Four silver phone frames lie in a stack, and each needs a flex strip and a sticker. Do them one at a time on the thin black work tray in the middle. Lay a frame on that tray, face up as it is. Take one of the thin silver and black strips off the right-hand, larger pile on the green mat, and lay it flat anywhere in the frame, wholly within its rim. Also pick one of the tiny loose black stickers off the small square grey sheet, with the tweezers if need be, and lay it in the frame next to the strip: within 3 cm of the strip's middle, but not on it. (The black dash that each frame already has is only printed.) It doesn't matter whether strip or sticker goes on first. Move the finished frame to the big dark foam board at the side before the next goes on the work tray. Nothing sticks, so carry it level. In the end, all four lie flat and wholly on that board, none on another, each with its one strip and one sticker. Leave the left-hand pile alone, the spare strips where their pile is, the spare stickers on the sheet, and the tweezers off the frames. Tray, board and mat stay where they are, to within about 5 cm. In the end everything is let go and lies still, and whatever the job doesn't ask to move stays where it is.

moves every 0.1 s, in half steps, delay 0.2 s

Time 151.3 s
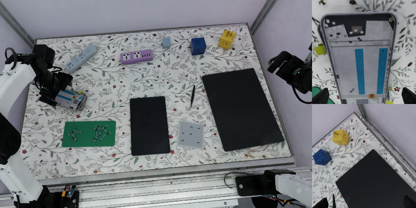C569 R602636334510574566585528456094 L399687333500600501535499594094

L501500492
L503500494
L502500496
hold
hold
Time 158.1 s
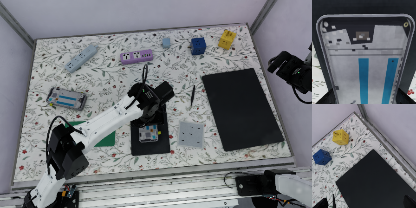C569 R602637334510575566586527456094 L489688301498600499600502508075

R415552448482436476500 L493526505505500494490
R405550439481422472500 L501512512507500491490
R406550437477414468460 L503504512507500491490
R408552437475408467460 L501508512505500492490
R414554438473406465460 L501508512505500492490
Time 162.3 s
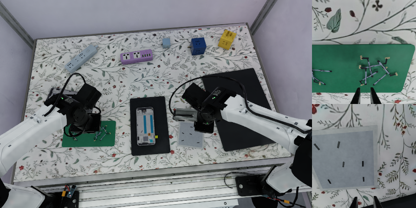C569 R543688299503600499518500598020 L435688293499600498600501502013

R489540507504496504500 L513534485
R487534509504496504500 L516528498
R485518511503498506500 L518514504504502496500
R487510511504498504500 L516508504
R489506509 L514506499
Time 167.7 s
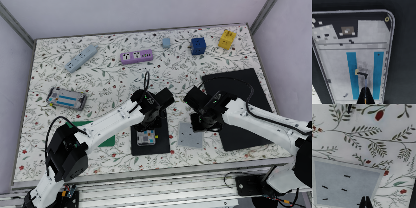C569 R543689297500600499599500511002 L490694299499600498600501506002

R511494495 L501490508
R506498499 L501490508
R504502498 L501490508
L501490508
L501490508
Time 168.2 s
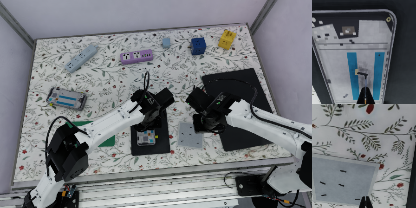C569 R544688296500600498600500507002 L490694299499600498600501506002

L501490508
L501490508
L501492506
L500496504
hold
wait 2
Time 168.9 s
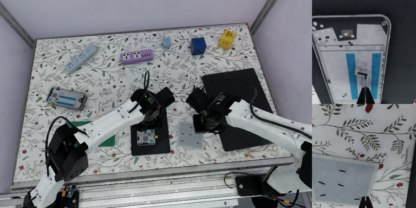C569 R545688296501600498600499507002 L490693300499600499600501506002

hold
L498498500500500500511
L500496500500500500511
L500496500500500500508
L500494500
L498482500
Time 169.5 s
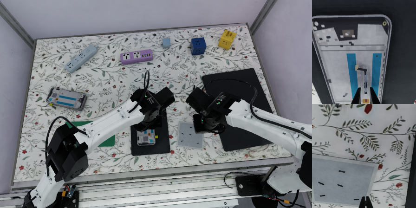C569 R545688296501600499600499507002 L490693300499600499600501506012

L496470500
R488498503 L473458509500494500500
R476494504 L446454517500486500500
R437492508 L398462533500470500540
R402492515 L359464545500454498540
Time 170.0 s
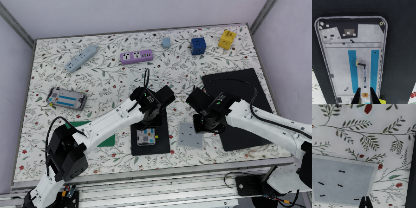C569 R545688296501600499600499507002 L490691300499600499600501507012

R360496519 L336470553502438498540
R340500517500506500500 L338478561507430495540
R332500518498510498500 L344488559507424495536
R332500516498512498500 L346496556506420497518
R344502513496512496500 L346496556506418497500
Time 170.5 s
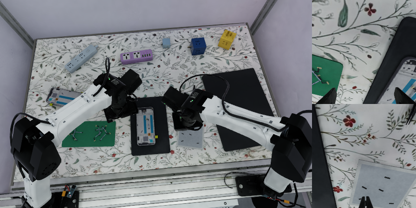C569 R518687299500600500599500512002 L458686310497600497590504544090

R359504509497512494500 L344496556506416497500
R395514502495510491500 L340494553506418499500
R432526494493510489500 L340494551506420499500
R485534485491508485500 L345494548504428498500
R512534483491508485500 L349494548504434498500
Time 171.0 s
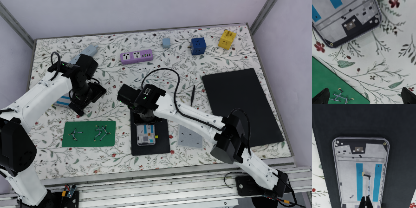C569 R485688304495600503599505511002 L426686323499600497554503584092

R528524483492508483500 L371500546504450498500
R517510490495506491500 L394512540502462500500
R508506497498506496500 L438534516496480500500
R504506498498506498500 L472544503494492499500
R502506496498506498500 L492534499
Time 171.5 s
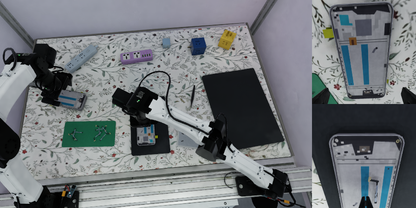C569 R486692302501600499600499509002 L400685332500600501522499598092

R502506498 L500526500
R500504498 L500524498
R502504498 L498524496
R500504498 L499524494
R500504498 L499524494
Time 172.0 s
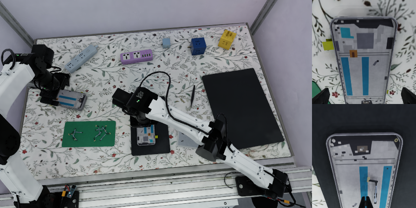C569 R487692302501600499600499507002 L399686333500600501521499598092

R500504498 L499522492
L499518492
L500508496
hold
hold
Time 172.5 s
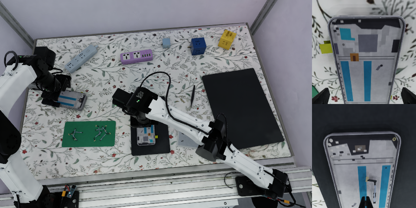C569 R487692302502600499600498506002 L399689332500600499521501598092

hold
R498496502
R498494502
R498496502
R498496500
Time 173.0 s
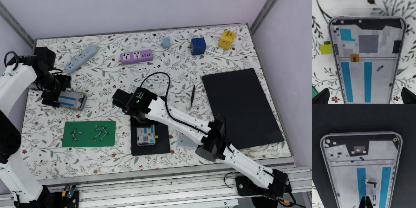C569 R487693302502600498600498506002 L399690332500600499521501598092

R498496500
R498496500
R498496500
R498494500
R496490502
R496488502
R496488502
R496488502
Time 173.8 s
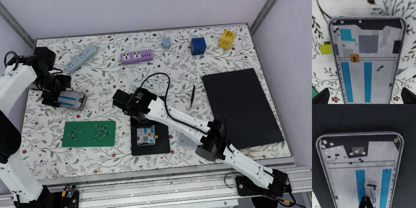C569 R487694302503600498600497506002 L399690332500600499521501598092

R496488502
R498490500
R502496498
R506504497
R506504497
R504504498
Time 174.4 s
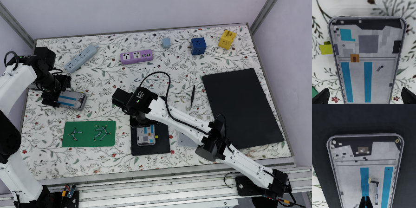C569 R486692302501600499600499506002 L399690332500600499521501598092

R504504498
hold
R498496500
R496494500
R496492502
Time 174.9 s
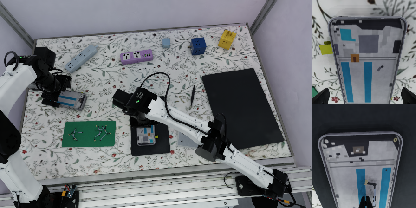C569 R487694302503600498600497506002 L399690332500600499521501598092

R494492501
R496496502
hold
hold
hold
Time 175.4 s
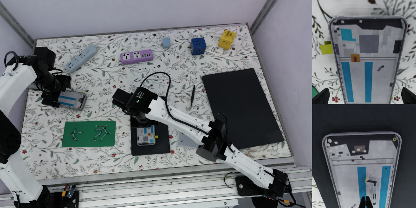C569 R487692302502600499600498506002 L399690332500600499521501598092

hold
hold
R502500500500500500509 L500506502
R502500500500500500510 L500512502
R500490500500500500507 L500518502
R496478502 L500524502
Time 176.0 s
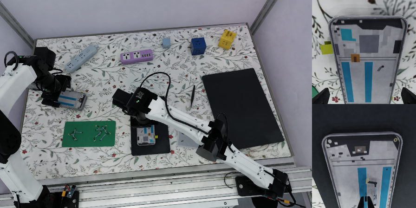C569 R487693302502600499600498506008 L399690332500600499521501598092

R494470501 L500524502
R502480498500498500500 L500524498
R511502493497500494500 L500522496
R511510495497500494500 L501522494
R506510497 L501520494
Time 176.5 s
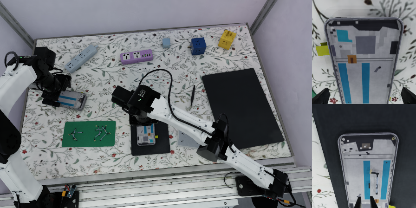C569 R486687303498600501600502506011 L399690333500600501521500598092

R506510499 L501520494
R504510498 L500516496
R504510498 L500514498
R504510496 L500510500
R506516497497498494500 L500508498
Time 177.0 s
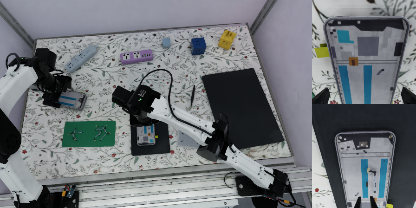C569 R486686303498600501600502506011 L399691332500600500521500598092

R509520495497500494500 L500504498
R511520495497500492500 L500500498
R511516495497500492500
R511508495497500494500
R508500497
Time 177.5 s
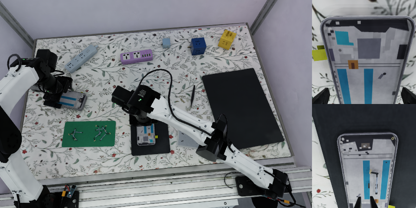C569 R486688303498600501600502506011 L399693332500600499521501598092

R508498497
R509498495
R509498495
R509498495
R509498495
R508498497
R508498497
R509498495
R509498495
R509498495
R508498497
R509498495
R509500491496498496540
R511500487497498494540
R512502483497498492540
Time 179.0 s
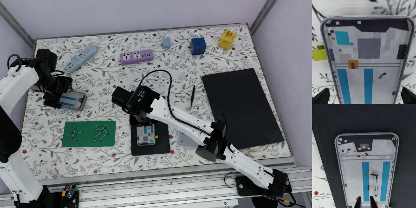C569 R486688303498600500600501506026 L399693332500600499521501598092

R514504477495498489540
R514506477495500489538
R516508477495500489520
R518514482495500489500
R519520486495500489500
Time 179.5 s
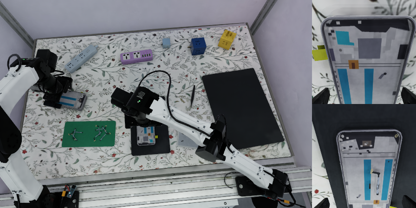C569 R485689302498600500600501508092 L399693332500600499521501598092

R517520488495502491500
R505510494
R488502503505502509500
R477512510507500513500
R466516515509500515500
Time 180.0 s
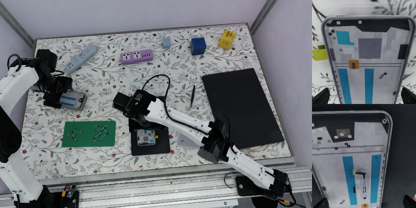C569 R492693298510599494599491508094 L399693332500600499521501598092

R460522518510500517500
R458522518510500517500
R458522518510500517500
R458520518510500517500
R458520518510500517500
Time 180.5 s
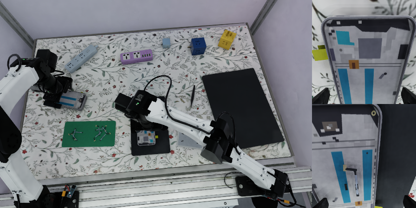C569 R493693297511599494599490508094 L399693332500600499521501598092

R458520518510500517500
R458520518510500517500
R458520518510500517500
R458520518510500517500
R483502506503500506500
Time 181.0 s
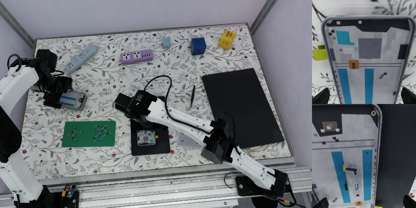C569 R493693297511599494599490508094 L399693332500600499521501598092

R509486495498500496500
R506478497498500498500
R500478500500500500500
R492492503502500504500
R487506505504500504500
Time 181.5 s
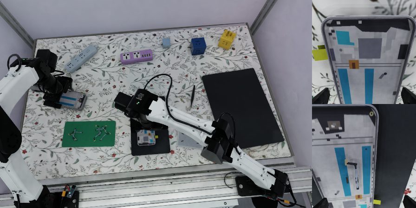C569 R492689297509599495599492508094 L399693332500600499521501598092

R483518506503500506500
R473522513507500511500
R464520517509500515500
R452512522512500523500
R445506525514500525500
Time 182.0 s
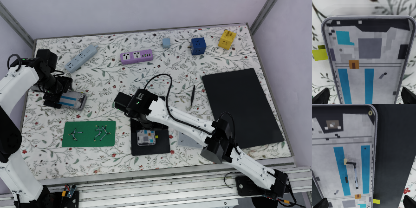C569 R494691297512599493599489508094 L399693332500600499521501598092

R441500529515500528500
R437494530517500530500
R437494530517500530500
R437494530517500530500
R437494530517500530500
R437494530517500530500
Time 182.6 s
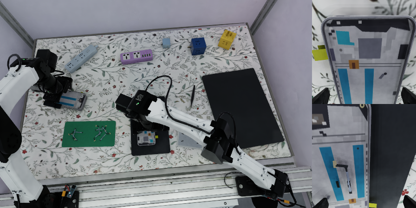C569 R495692296514599492599487508094 L399693332500600499521501598092

R437494530517500530500
R439494530515500530500
R445494529514500525500
R453494528512502521500
R464494523510502517500
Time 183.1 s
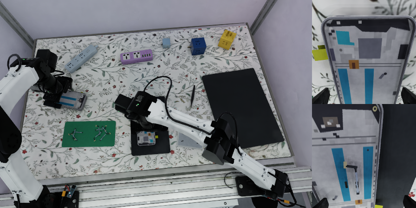C569 R492693297508600495599492508094 L399693332500600499521501598092

R472492519509502515500
R481494514505502511500
R491494509504502504500
hold
hold
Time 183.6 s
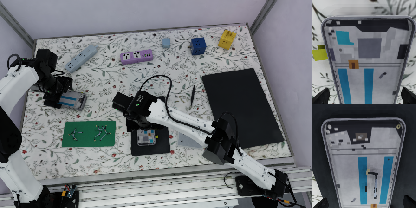C569 R487692299500600499600500508094 L399693332500600499521501598092

R504502500
R504504498
R506504497
R506508497
R508512497
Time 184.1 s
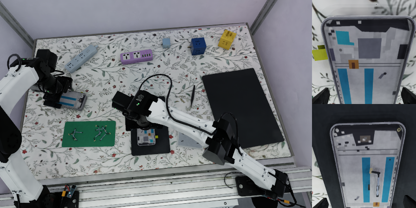C569 R486690300499600501600501507094 L399693332500600499521501598092

R506512497
R504512498
R502512498
R502510500
R502516498
